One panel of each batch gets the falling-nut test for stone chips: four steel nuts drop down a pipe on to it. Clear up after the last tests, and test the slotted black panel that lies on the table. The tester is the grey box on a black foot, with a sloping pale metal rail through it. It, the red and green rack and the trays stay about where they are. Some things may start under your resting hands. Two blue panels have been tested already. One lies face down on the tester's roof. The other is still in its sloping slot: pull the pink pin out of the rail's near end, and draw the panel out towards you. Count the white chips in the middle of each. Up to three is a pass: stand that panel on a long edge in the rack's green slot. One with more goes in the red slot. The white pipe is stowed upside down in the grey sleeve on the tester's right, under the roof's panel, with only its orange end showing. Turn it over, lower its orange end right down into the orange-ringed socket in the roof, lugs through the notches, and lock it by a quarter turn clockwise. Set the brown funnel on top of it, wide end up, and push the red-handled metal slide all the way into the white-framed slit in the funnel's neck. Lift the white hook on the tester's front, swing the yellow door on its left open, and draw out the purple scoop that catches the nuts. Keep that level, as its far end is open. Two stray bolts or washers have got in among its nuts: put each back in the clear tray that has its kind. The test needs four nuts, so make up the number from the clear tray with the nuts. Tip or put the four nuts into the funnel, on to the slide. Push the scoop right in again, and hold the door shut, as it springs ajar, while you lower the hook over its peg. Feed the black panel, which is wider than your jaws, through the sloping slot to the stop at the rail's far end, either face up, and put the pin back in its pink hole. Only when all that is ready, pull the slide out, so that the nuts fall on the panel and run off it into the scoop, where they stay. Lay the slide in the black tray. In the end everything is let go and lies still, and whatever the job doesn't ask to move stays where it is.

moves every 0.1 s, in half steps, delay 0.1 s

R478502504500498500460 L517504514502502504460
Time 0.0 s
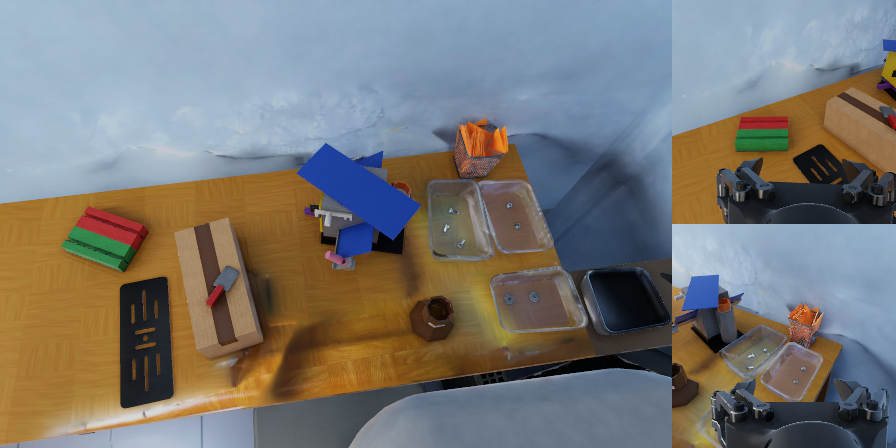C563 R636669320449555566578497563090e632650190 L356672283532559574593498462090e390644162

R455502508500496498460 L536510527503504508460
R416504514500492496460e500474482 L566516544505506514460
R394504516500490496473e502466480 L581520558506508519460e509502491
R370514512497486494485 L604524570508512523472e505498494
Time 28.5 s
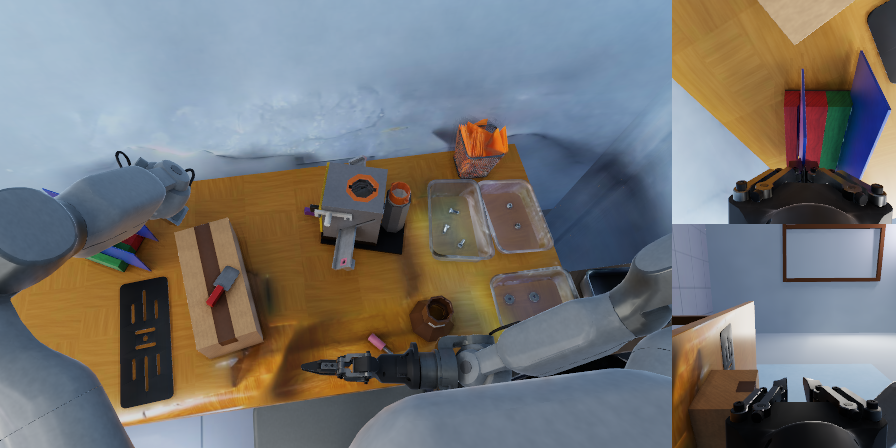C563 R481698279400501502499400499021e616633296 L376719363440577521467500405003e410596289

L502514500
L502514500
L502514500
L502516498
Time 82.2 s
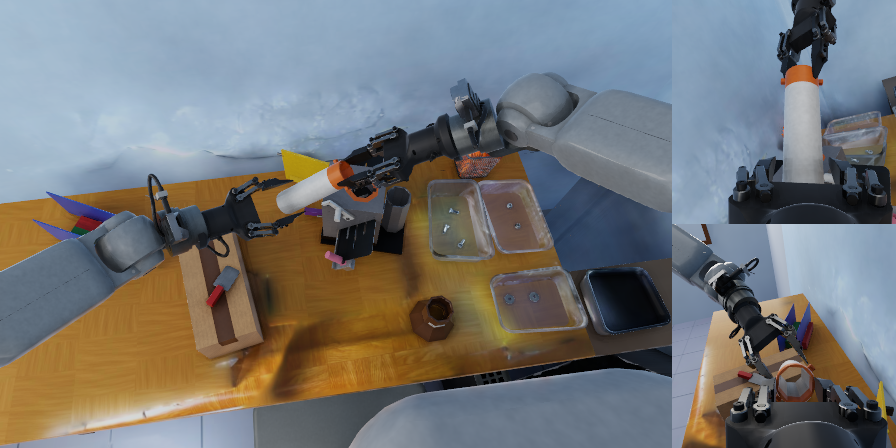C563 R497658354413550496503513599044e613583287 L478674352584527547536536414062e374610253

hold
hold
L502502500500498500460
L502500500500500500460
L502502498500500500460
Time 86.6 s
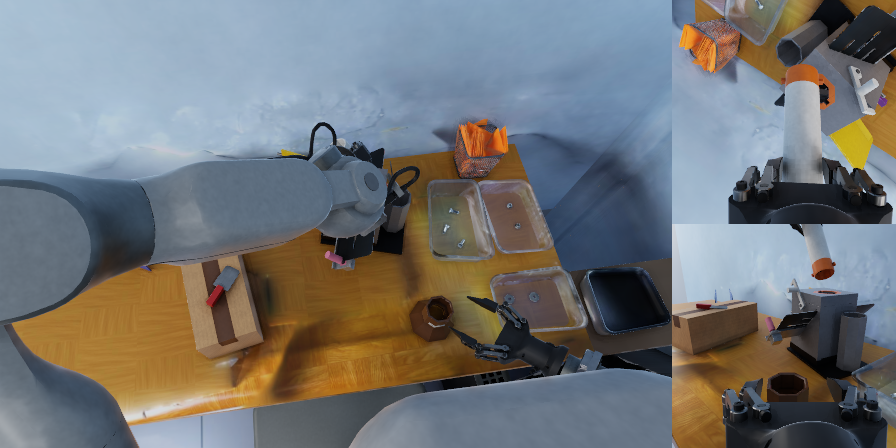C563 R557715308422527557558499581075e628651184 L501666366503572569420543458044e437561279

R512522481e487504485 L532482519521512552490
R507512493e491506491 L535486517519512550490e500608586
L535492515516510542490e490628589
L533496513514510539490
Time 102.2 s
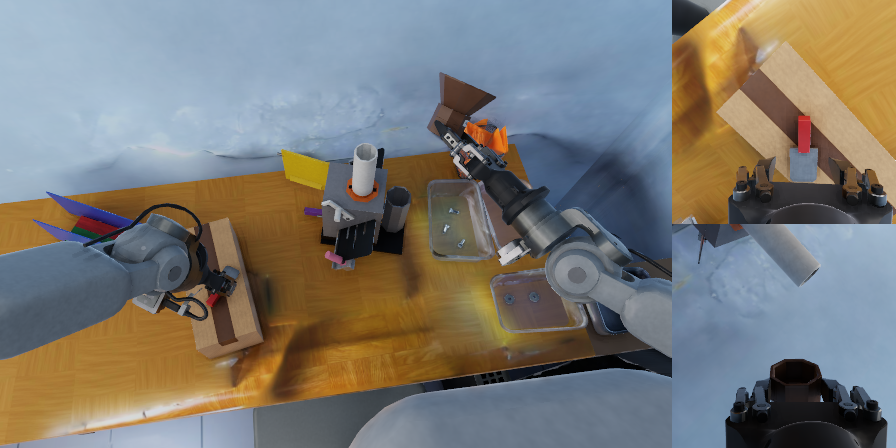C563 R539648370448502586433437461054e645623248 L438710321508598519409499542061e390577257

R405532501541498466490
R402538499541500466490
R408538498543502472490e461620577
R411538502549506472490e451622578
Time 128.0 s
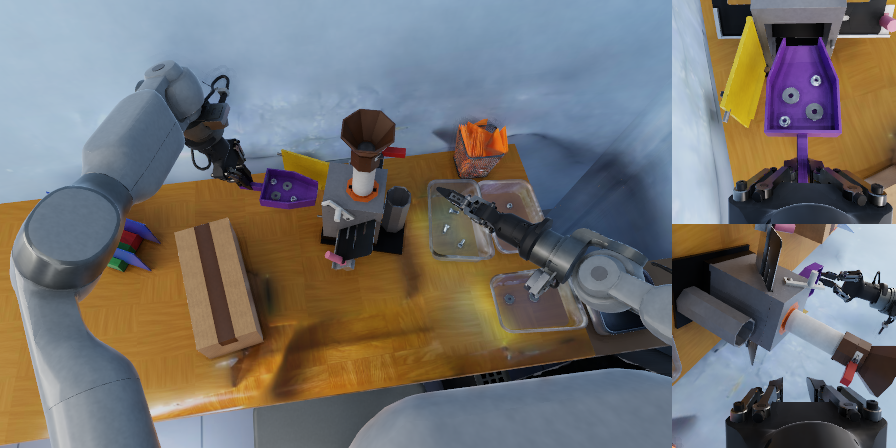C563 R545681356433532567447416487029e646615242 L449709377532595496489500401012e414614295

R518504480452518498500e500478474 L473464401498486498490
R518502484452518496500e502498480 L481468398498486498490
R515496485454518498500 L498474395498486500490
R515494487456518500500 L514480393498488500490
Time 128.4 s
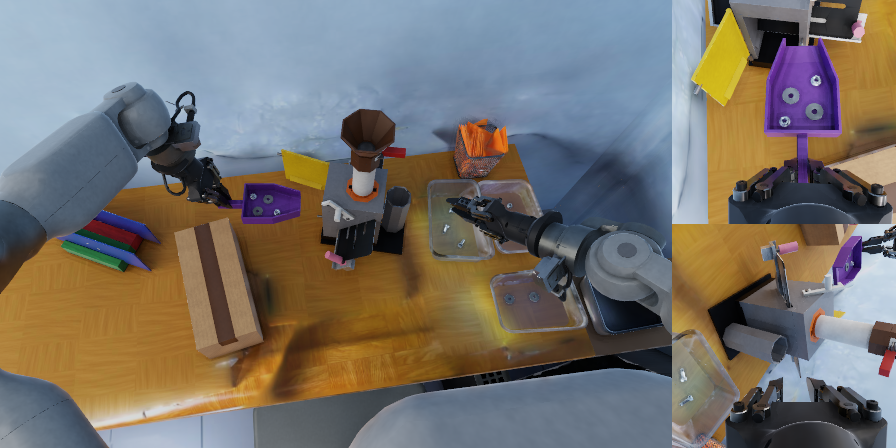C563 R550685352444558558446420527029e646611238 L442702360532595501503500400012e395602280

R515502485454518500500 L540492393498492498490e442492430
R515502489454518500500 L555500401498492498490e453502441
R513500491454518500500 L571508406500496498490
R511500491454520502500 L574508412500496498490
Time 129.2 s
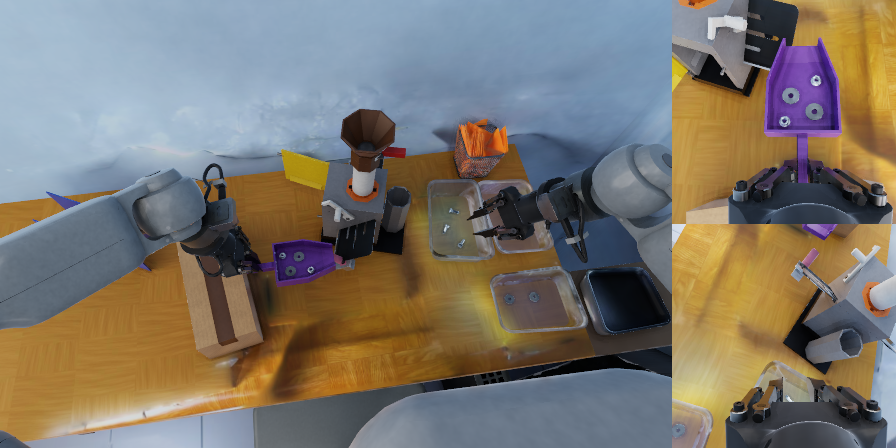C563 R560691344458589516462467586029e642635254 L462704326532595506518500402012e382600263

R504502496458518502500e482472563 L578526421498488500490
R510500497464514499500 L581530429498484500490
R518496504476512496500 L586536436498480500490e549474557
R516494505482508496500 L583540449500478500490
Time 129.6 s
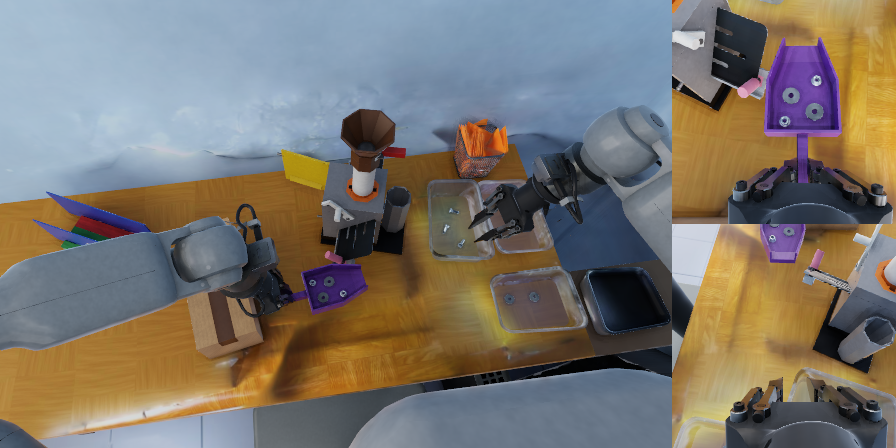C563 R561693341458590493473495596029e639634265 L478709313531594510531500405012e386599268

R508494503492504499500 L584546458498472500490
R505492507 L588552462496468500490e573528583
R502492504 L591552472498468498490e596518589
R500496500 L584556484500466500490
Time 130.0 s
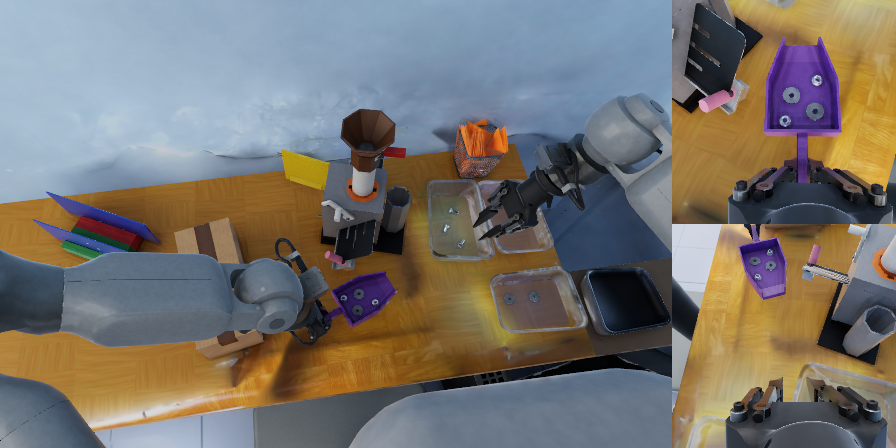C563 R563693342458590490476500597029e638628268 L495718307529594517552500414012e399603282

L584560486498462500490
Re500484500 L589558488498462500490e602570568
Re500480500 L581556491498466500490e592576551
R502496502 L571556494500470498490
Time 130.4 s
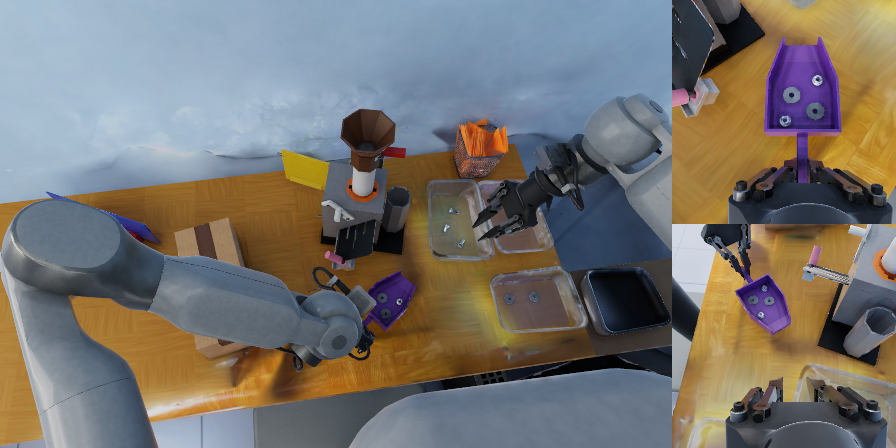C563 R563693342458590489476501597029e638627268 L511730305522595524573500432012e418614297

R500496502 L541552496498482498490
L517546494
L500526502e498534498
L500510498e494522497
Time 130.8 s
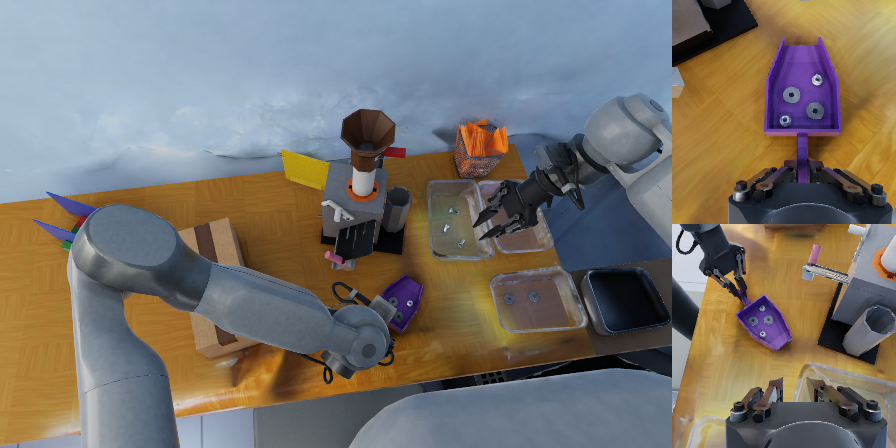C563 R563693342458590490476500597029e638625268 L518739305520595525580499440012e427624301

hold
hold
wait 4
L500504500
L500506500
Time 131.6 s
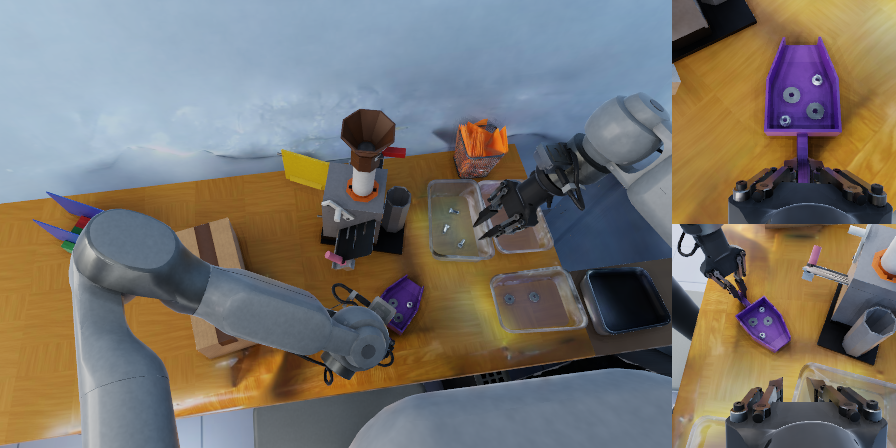C563 R563693342458590490476500597029e638625268 L518740304520595525580499440012e426627301

L500508500
L500510500
L500510500
L500512498
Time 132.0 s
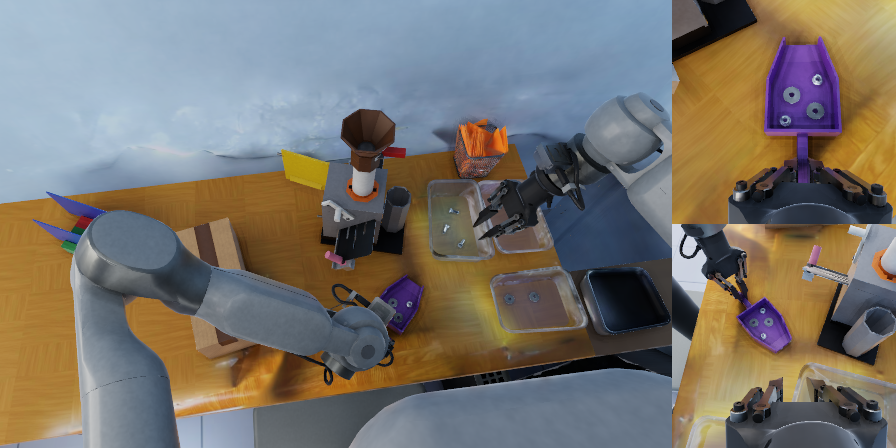C563 R563693342458590490476500597029e638625268 L518741305521594526580499440012e426628300

L500508496e498514498
L500500500
L500500500500500500490
hold
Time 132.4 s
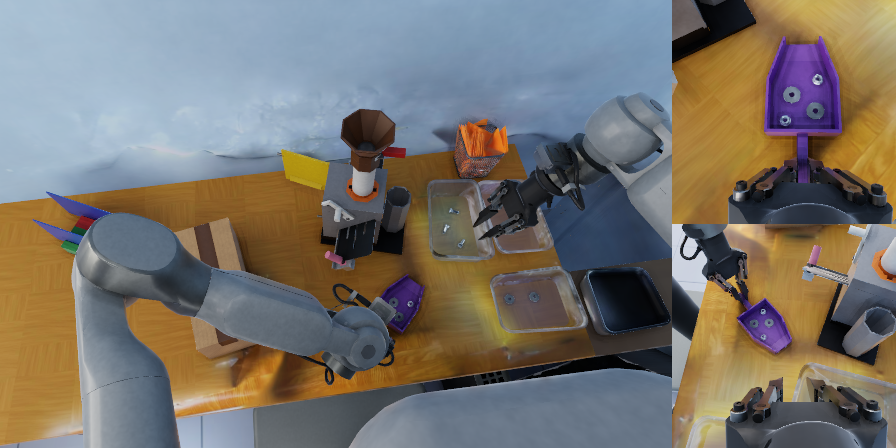C563 R563693342458590490476500597029e638625268 L519741305521594526580499440012e426629300

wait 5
R493506493500490500500
R485510489500480500500
R472520479500468498500
R466530475502460496500
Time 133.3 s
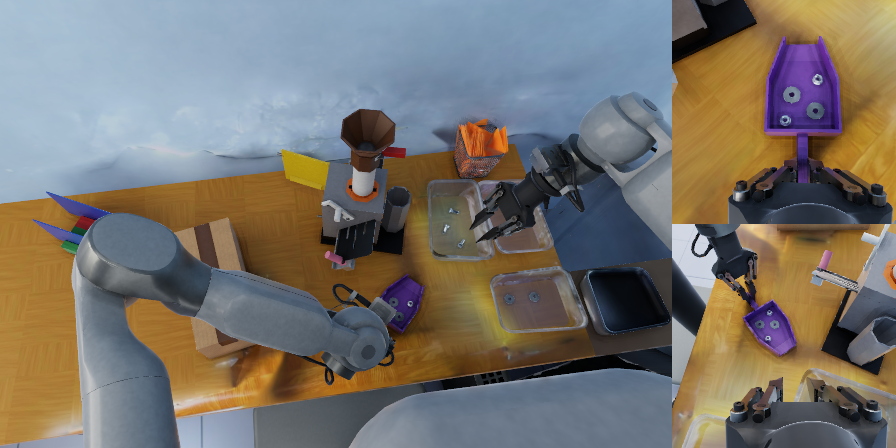C563 R561693340459590486466499594029e637625270 L519741305521594526580499440012e426629300

R457536468502450496500e476486546
R451536463502446496500e469480551
R449536467502444496500
R449540467504444496500
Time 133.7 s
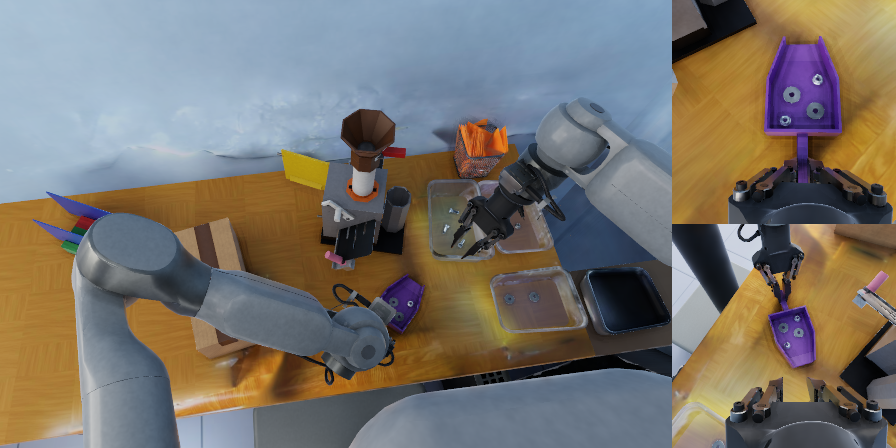C563 R552700334468591476436498577029e633624278 L519741305521594526580499440012e426629300

R449550465502444496500
R449558461502444496500e450482562
R449566461502444496500e444478563
R455564466503442494500
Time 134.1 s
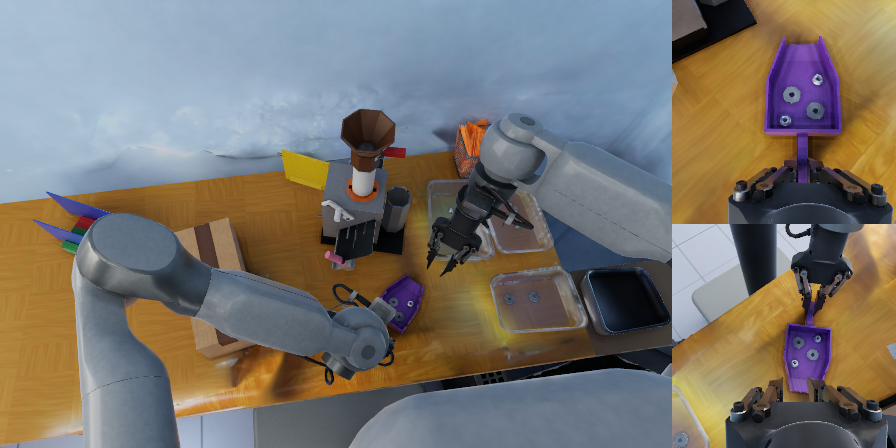C563 R543711326480593468411497546029e624623289 L519741305521594526580499440012e426629300

R453568466503442494500
R449576463502444496500
R455570464500450496500e426490557
R459562466500456496500e425480553
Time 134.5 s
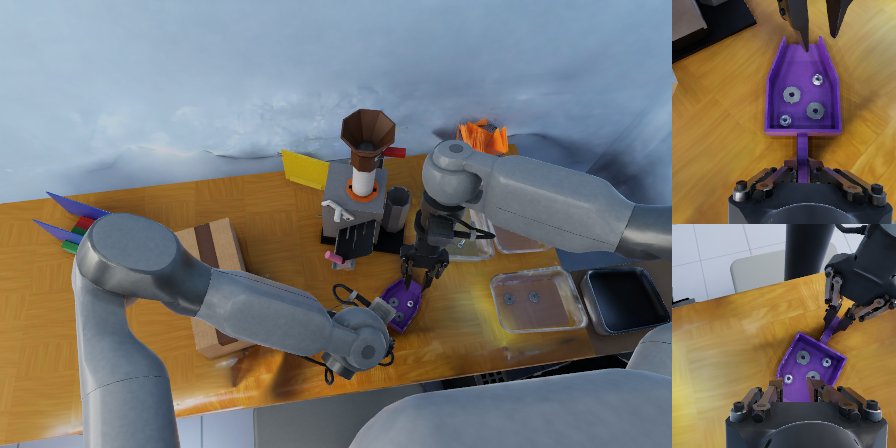C563 R534724320496594466400498508029e613623300 L519741305521594526580499440012e426629300

R477542484505468494500
R481530488502476498500
R489516491500488500500e475492514
R495510493e485488509
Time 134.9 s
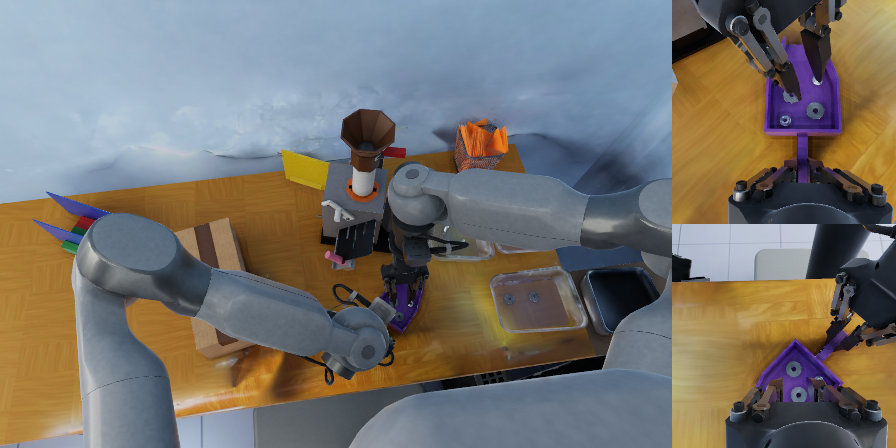C563 R529732315504594467401499487029e603622306 L519741305521594526580499440012e426629300

R502500504
hold
hold
hold
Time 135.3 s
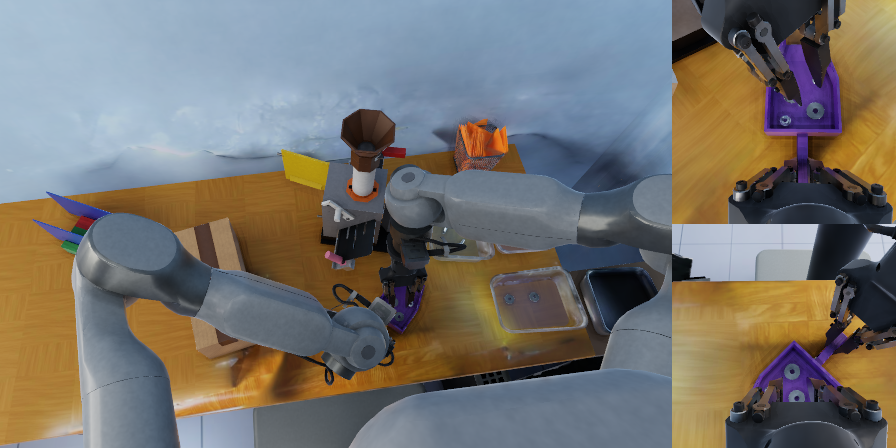C563 R528732315504594467401500486029e602620307 L519741305521594526580499440012e426629300

hold
R502506500
R502510496
R503512494
R503514492e489486505
R503514490e487482507
R505510494
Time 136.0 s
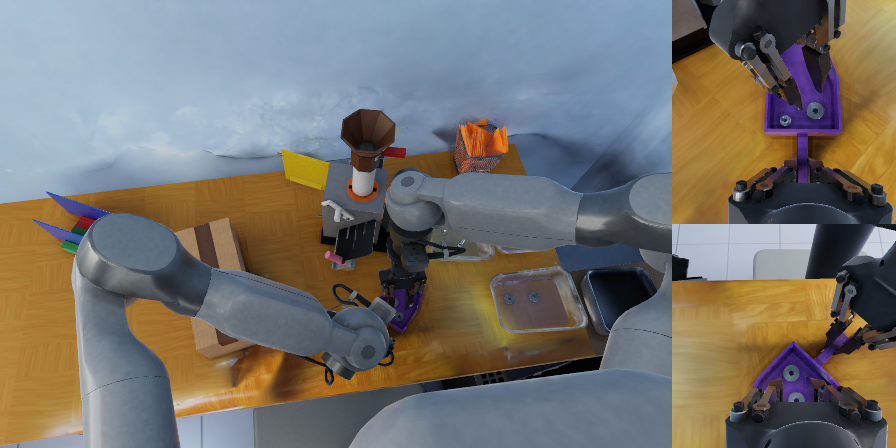C563 R529735314504594467401499487029e601620307 L519741305521594526580499440012e426629300

R502506496
R500508496
R501512494
R501514492
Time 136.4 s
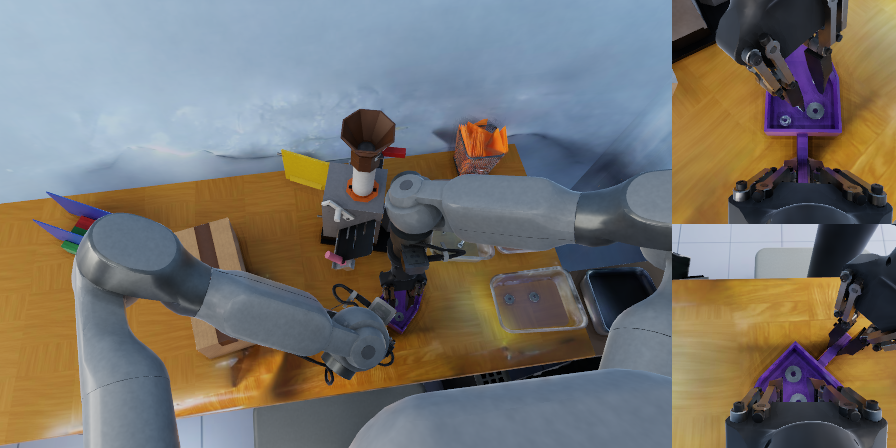C563 R529736314504594467401500486029e600619308 L519741305521594526580499440012e426629300

R501514490e492498503
R501514490e491496505
R503512494
R502508496
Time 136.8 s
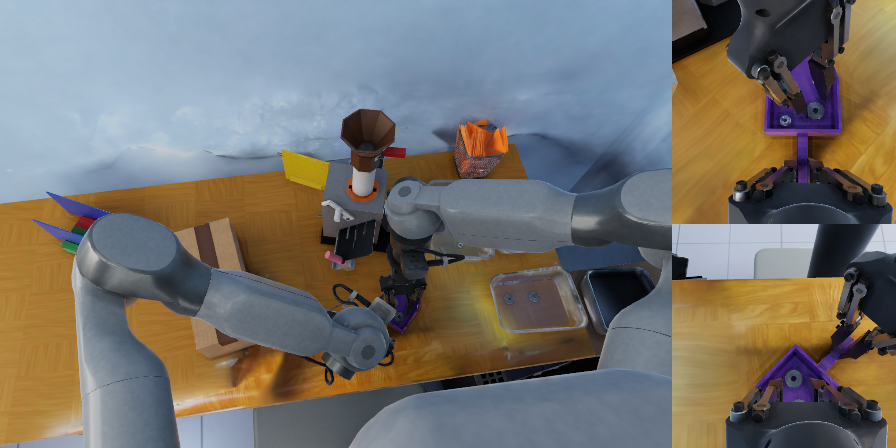C563 R529738313504594467401500487029e599619308 L519741305521594526580499440012e426629300

R500508496
R500510496
R500512496
R500512498
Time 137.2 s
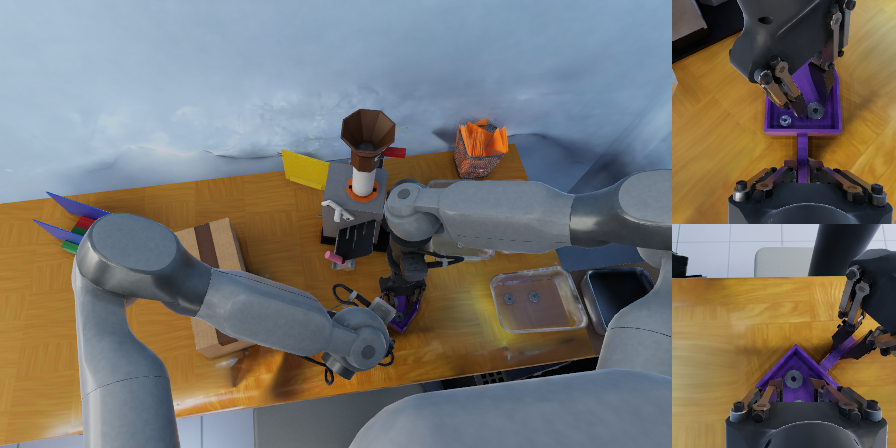C563 R529740312504594467401500486029e599619308 L519741305521594526580499440012e426629300

R502510498
R502506498
hold
hold
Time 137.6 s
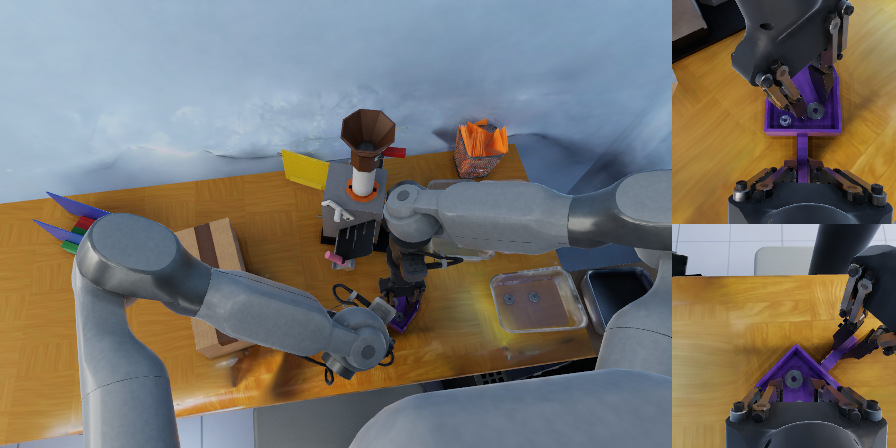C563 R529740312504594467401500486029e599620309 L519741305521594526580499440012e426629300

hold
R500500500
hold
R500498500
R500496500
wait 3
R500498500500500500495
R500500498500500500495
R500500498500500500493
R500500500500500500493
R500500500500500500493
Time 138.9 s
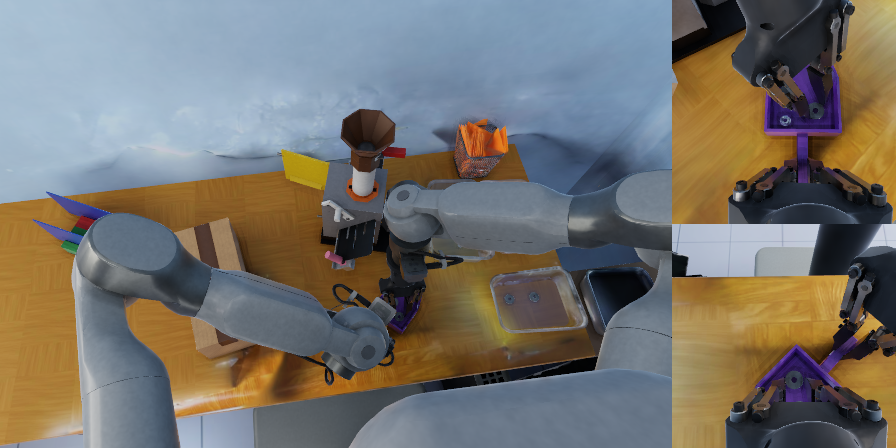C563 R529740312505594467401500486023e599620309 L519741305521594526580499440012e426629300

R500500500500500500493
R500500500500500500493
R500500500500500500493
R500500500500502500493
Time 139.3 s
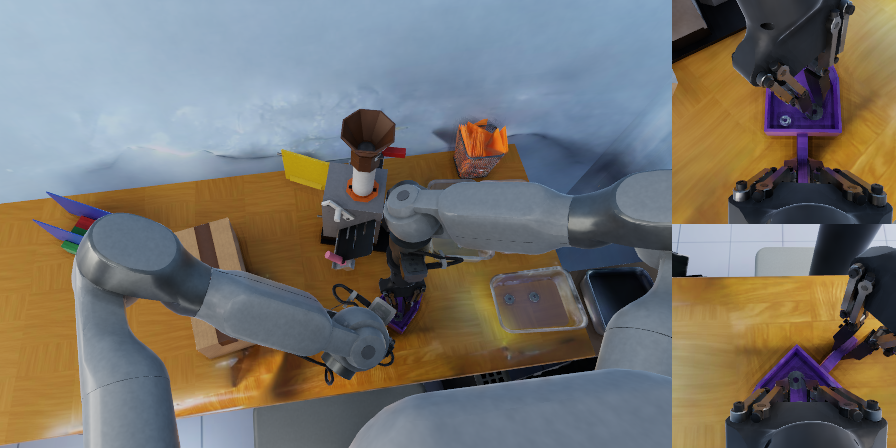C563 R529740312505594467401500486015e599620309 L519741305521594526580499440012e426629300

R500500500500500500494
R500500500500500500495
R500500500500500500495
R500500500500500500495
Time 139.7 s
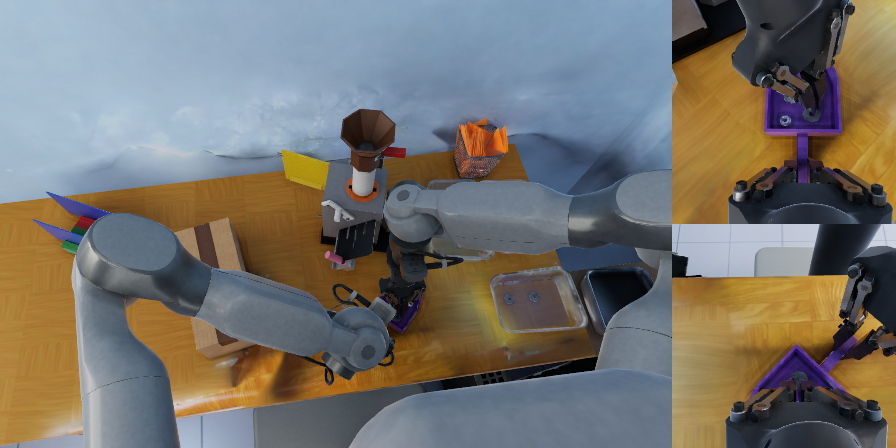C563 R529740312505594467401500486005e599620309 L519741305521594526580499440012e426629300

hold
hold
hold
R500498500500508498528
R498496500502516498528
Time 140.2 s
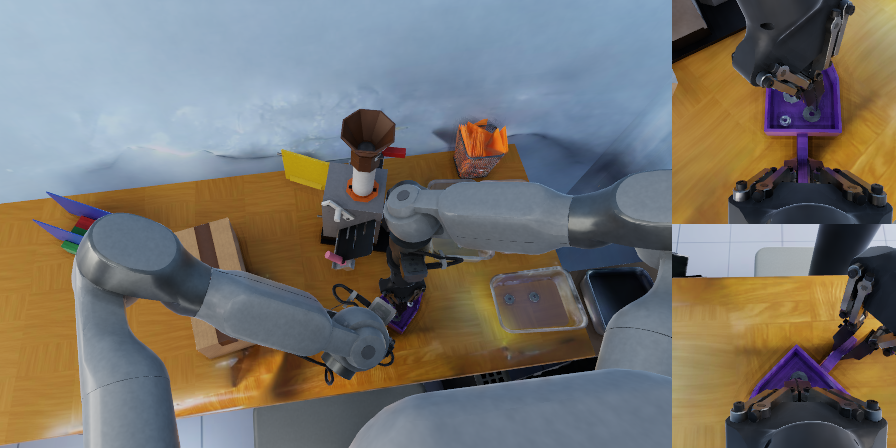C563 R529740312504594467401500488003e599619308 L519741305521594526580499440012e426629300

R496494500502524498522
R496492496502528498506
R498494498502524498500
R498494498500518498500
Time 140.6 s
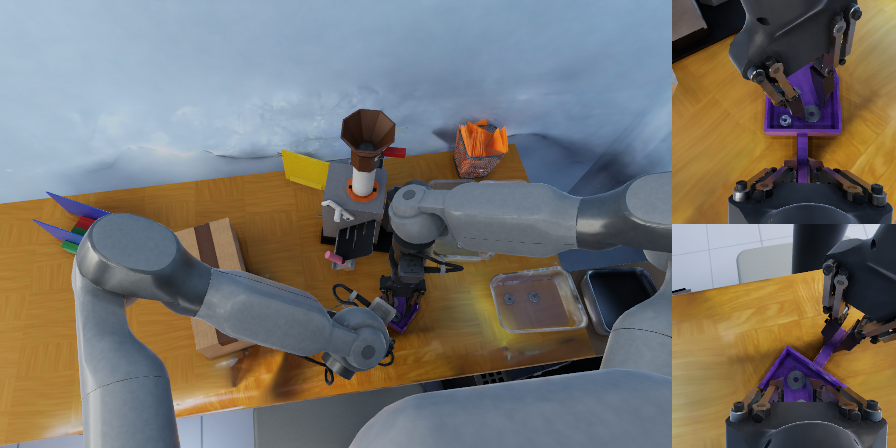C563 R528739312501595468400502505027e601619307 L519741305521594526580499440012e426629300

R498496500500508500500
hold
hold
hold
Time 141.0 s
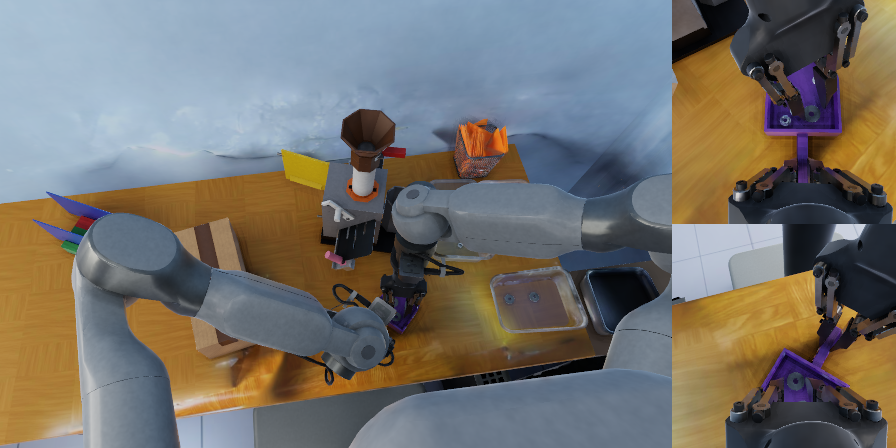C563 R528739312499595468401503510027e602619307 L519741305521594526580499440012e426629300

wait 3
R500504500
R500506500
R500508498
R502510496
R502510498
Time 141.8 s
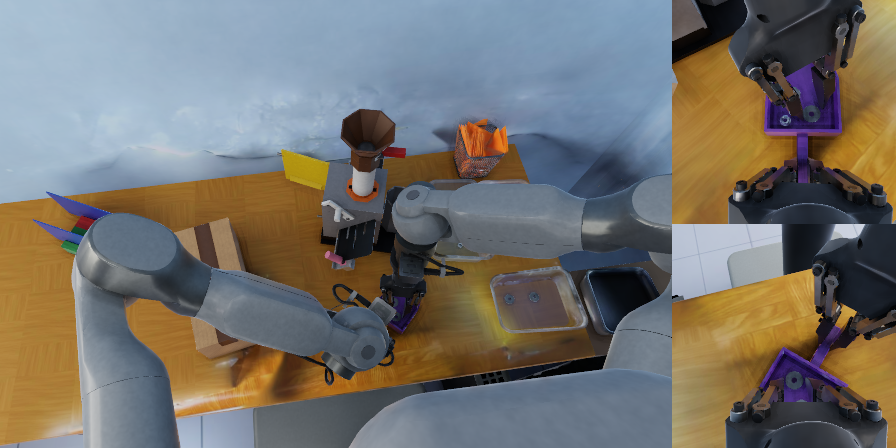C563 R527739312499595469401502510027e602619307 L519741305521594526580499440012e426629300

R502510498
R502512498
R502512498
R502508498
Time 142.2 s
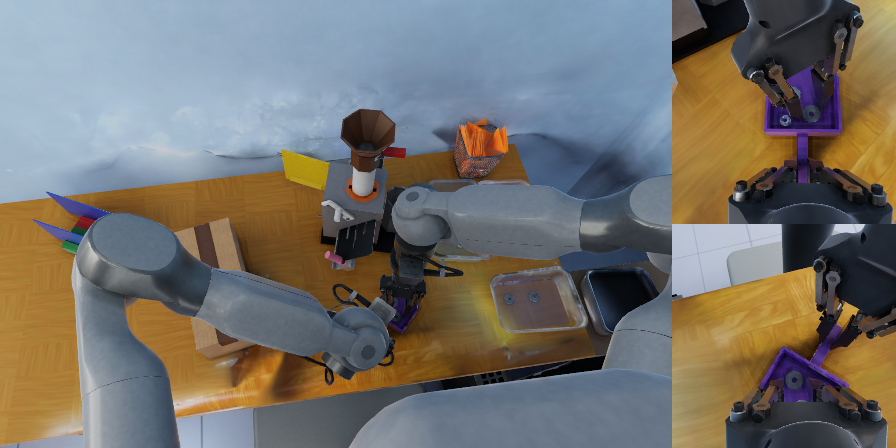C563 R527741312499595469401502510027e602619307 L519741305521594526580499440012e426629300

R500500500
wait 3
R502504498500500500495
R502506496500502500495
R502506496500502498493
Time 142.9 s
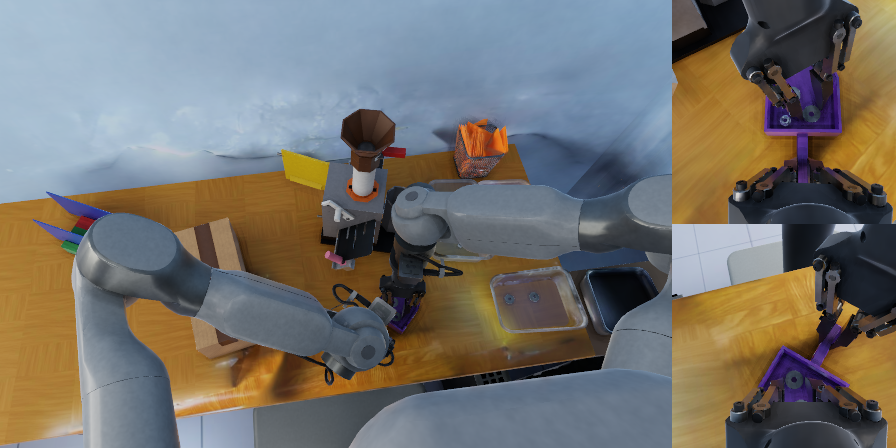C563 R527741313499595469401502510025e602620307 L519741305521594526580499440012e426629300

R504506496498500498493
R504504496498498498493
R504504496498500500493
R504504496500500500495
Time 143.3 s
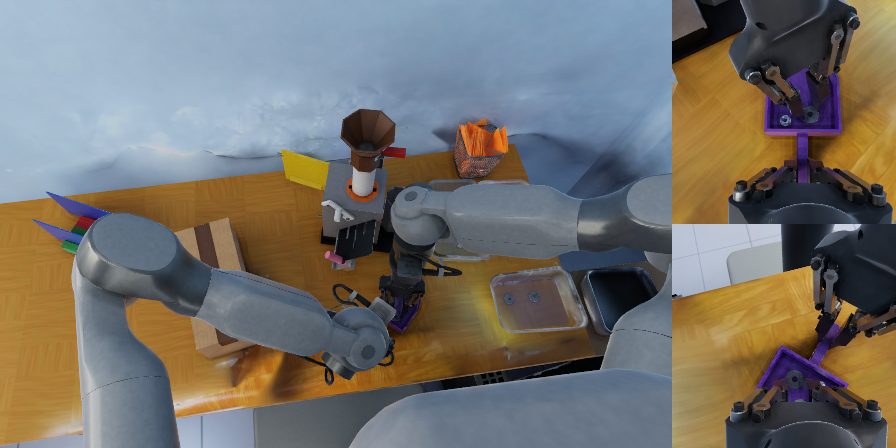C563 R527741313499595469401502510019e602620307 L519741305521594526580499440012e426629300

R504504496500500500495
R504504496500500498506
R504504496
R504504496
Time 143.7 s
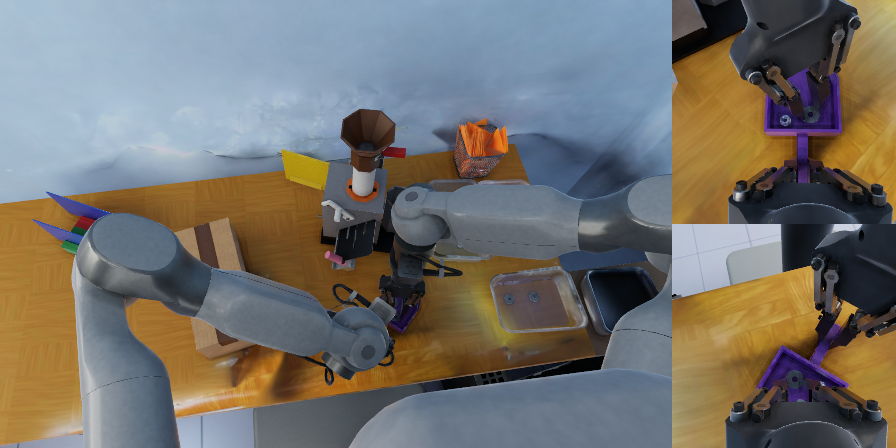C563 R527741313499595469401502510019e602619307 L519741305521594526580499440012e426629300

R504504496
R504504496
R504504496
R504484502
R505464509
R512444517
R522436520
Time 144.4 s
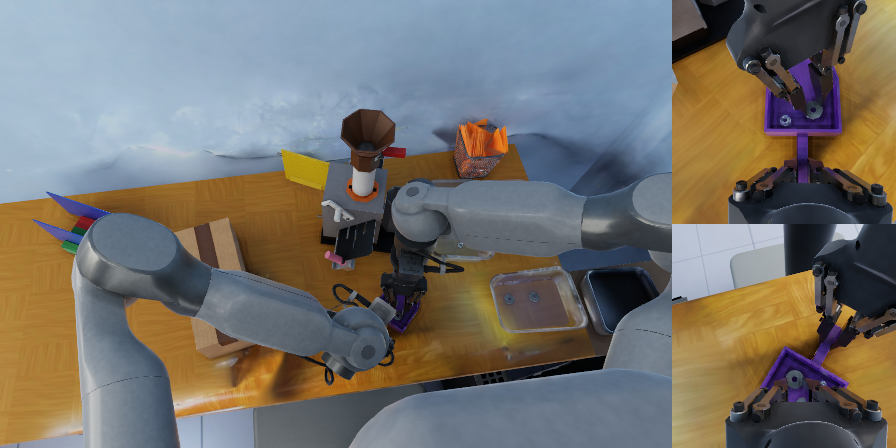C563 R528737313500595468401503510019e603617306 L519741305521594526580499440012e426629300

R565450514508502501500
R602466505512504501500
R629474496510504501500
R631474496510504501500e602482399
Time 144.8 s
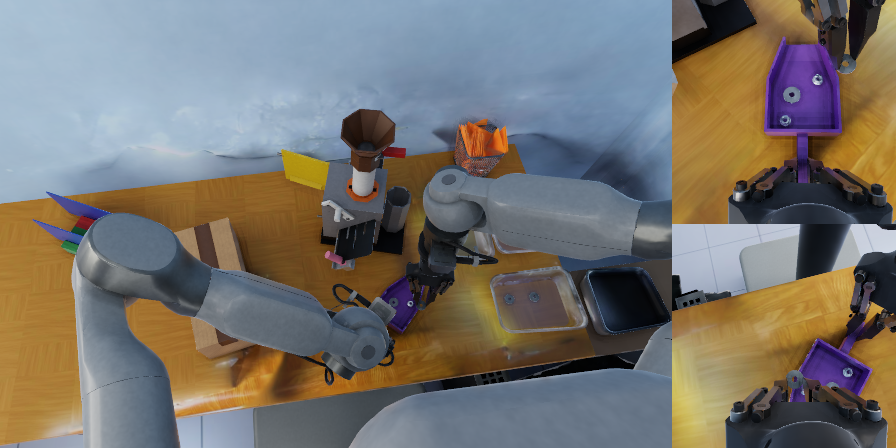C563 R543728315500596473400502510019e615612296 L519741305521594526580499440012e426629300

R631472498512506499500e594488390
R629472498512506499500
R629482498512506501500
R629492498512506501500
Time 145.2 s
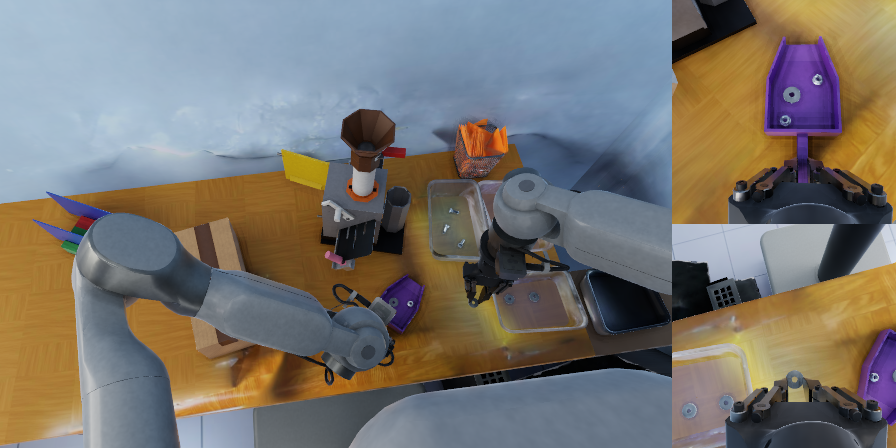C563 R569723315501598481401503511019e633612276 L519741305521594526580499440012e426629300

R623516495510506501500
R613536494510506503500
R577558493506506503500
R543570490502506500500
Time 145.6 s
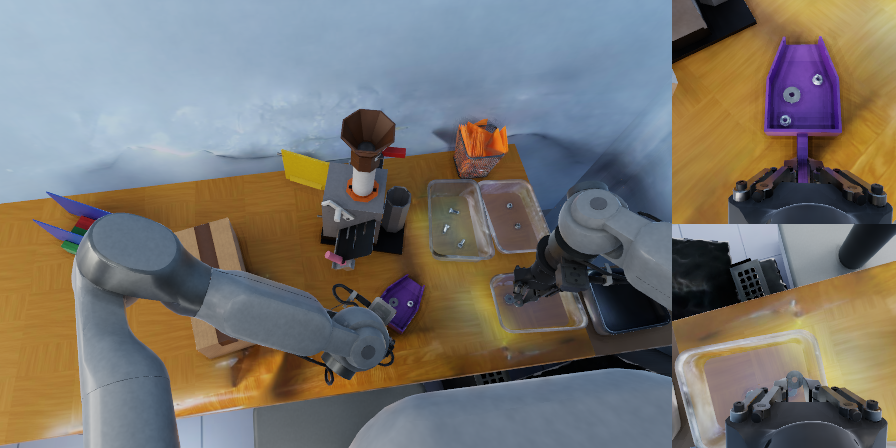C563 R591727316500599489401501512019e643619256 L519741305521594526580499440012e426629300

R517564488
R509552489
R503528494
R503512494
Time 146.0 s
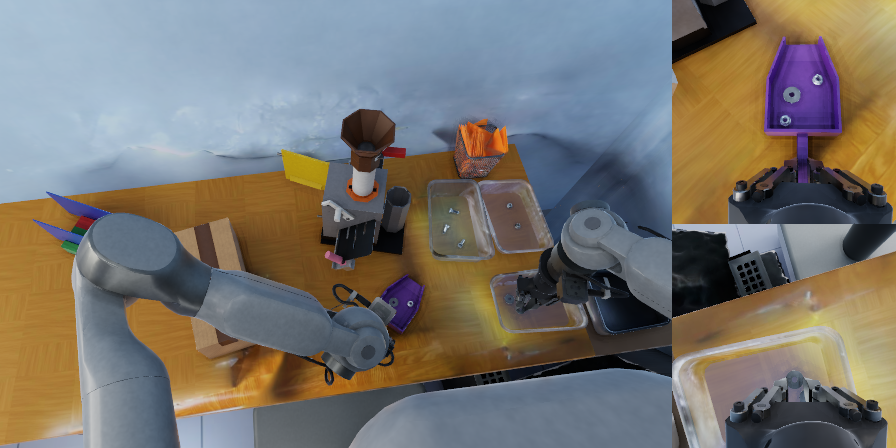C563 R595737315500599490401501514019e643620255 L519741305521594526580499440012e426629300

hold
hold
hold
R502502498500500500514
R502500498500500500512
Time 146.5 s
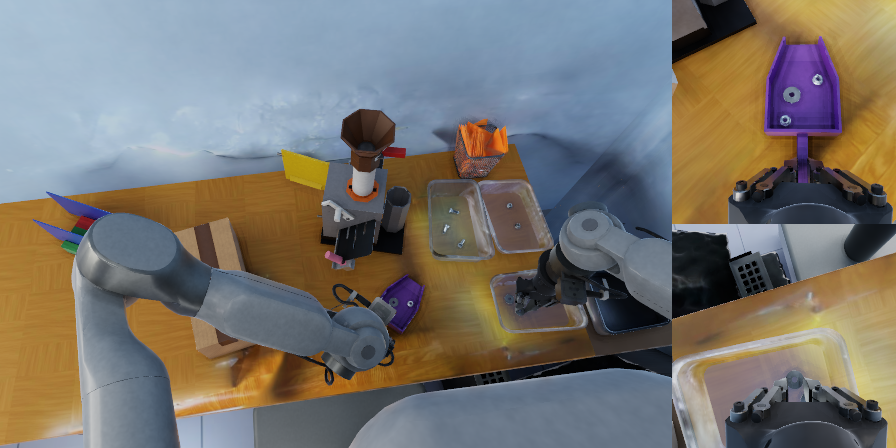C563 R595738315500599489401501514021e643620256 L519741305521594526580499440012e426629300

R500500498500500500509
hold
hold
hold
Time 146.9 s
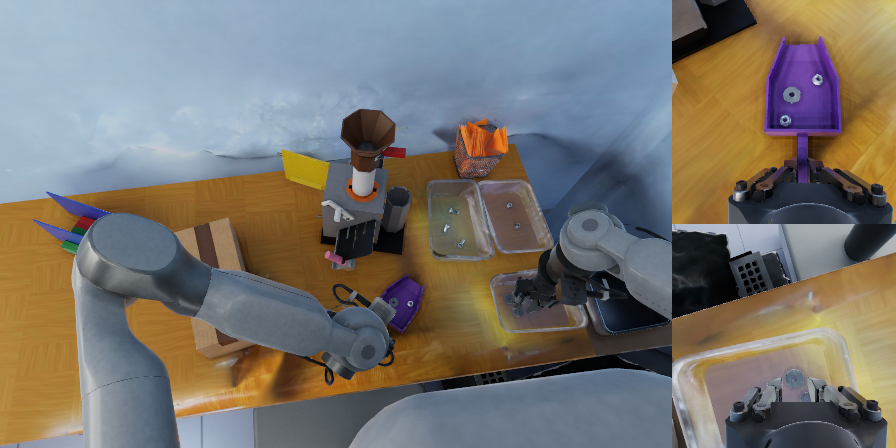C563 R595738314500599490401501514031e643620255 L519741305521594526580499440012e426629300

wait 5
R500478500
R500458500
R477440510500514504500
R457436512500526504500
R434454516500538504500
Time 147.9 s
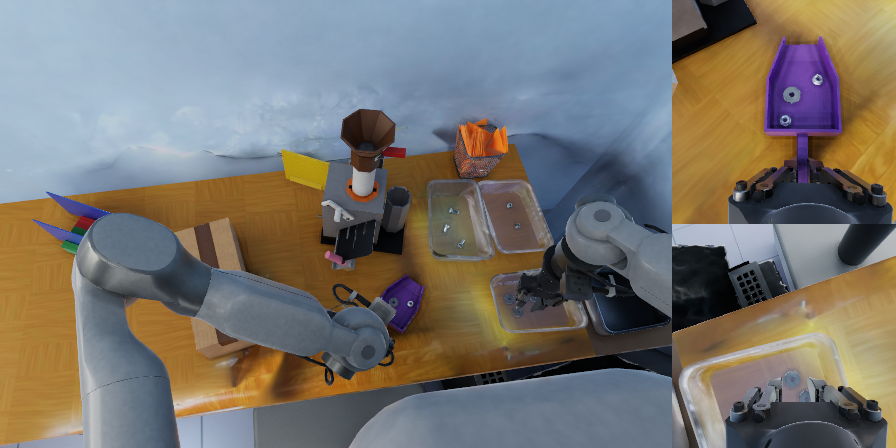C563 R593730314499599488402502521031e643620254 L519741305521594526580499440012e426629300

R416474514497546506500
R413484510495548506500
R411488508495548506500
R409494508495548506500
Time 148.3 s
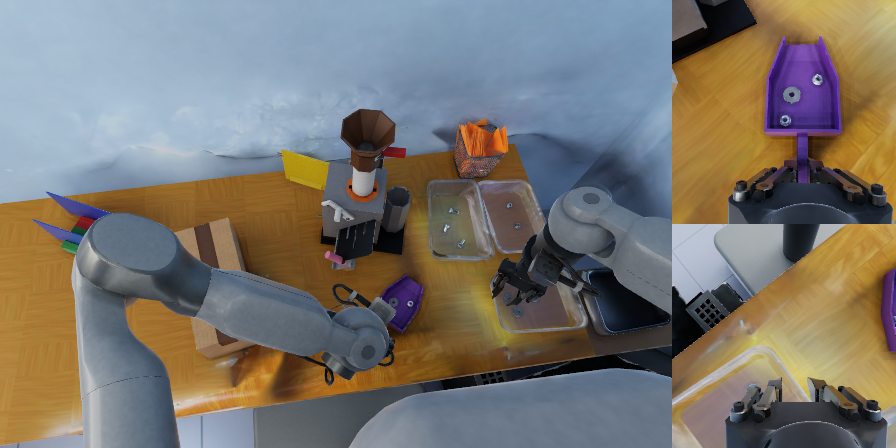C563 R577725317491599488416499554031e641617260 L519741305521594526580499440012e426629300

R411498508495548506500
R411504506495548506500
R411508504495548506500
R411516504493548505500
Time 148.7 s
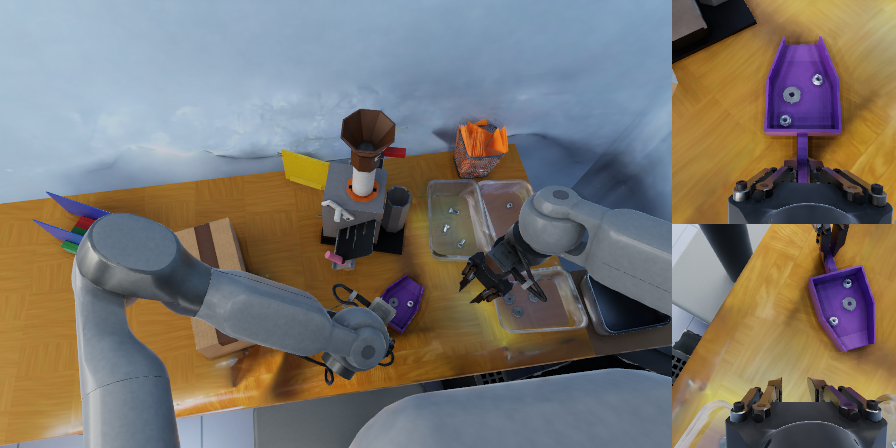C563 R560724320482598490443497582031e637615269 L519741305521594526580499440012e426629300

R409520504493548505500e466498559
R411526502494548503500
R412528500494546503500
R420526499495540506500
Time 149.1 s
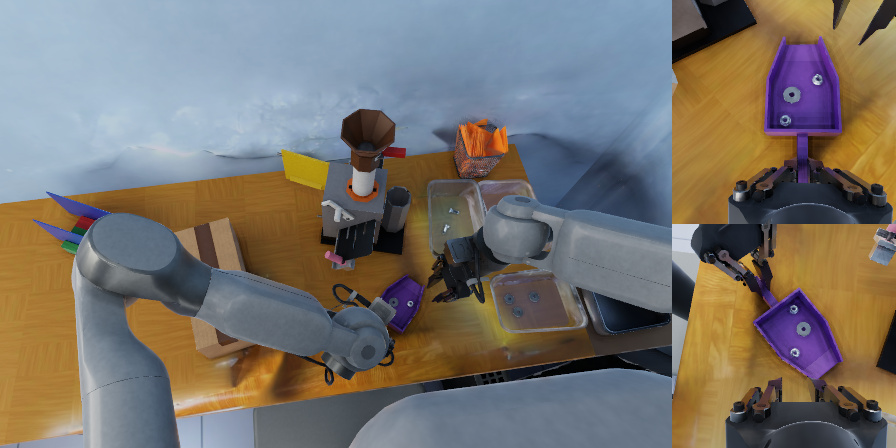C563 R543728323475597495478499597031e632615279 L519741305521594526580499440012e426629300

R430524498495536506500
R448518495496526504500e466490541
R462514495496516502500e464470541
R484504503500506498500
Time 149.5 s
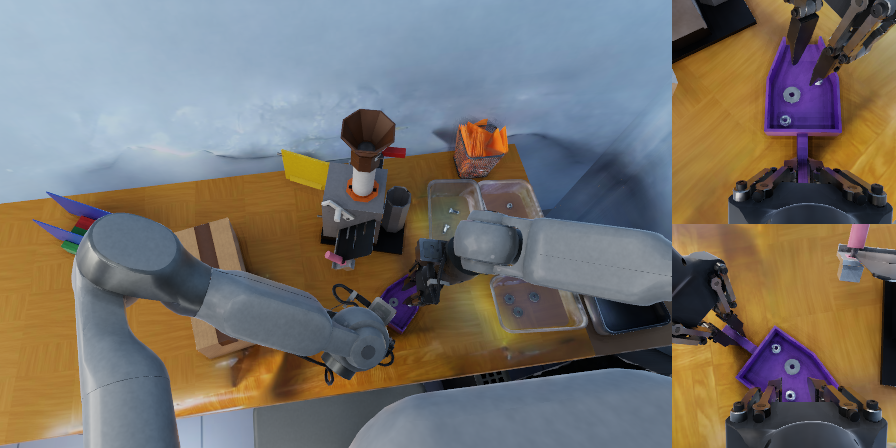C563 R531732322471596499502502600031e626617287 L519741305521594526580499440012e426629300

R494500503
hold
hold
hold
